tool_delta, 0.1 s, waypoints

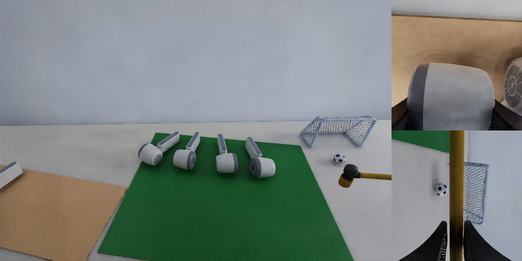R 453 313 265, -2 41 91, -2 -91 41, 13. L -552 424 280, 13 85 51, -98 2 21, 51. Camera 470, 1 59 81, 100 -2 0

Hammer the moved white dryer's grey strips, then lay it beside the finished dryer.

R502499494499501501487 L502502496499499503495
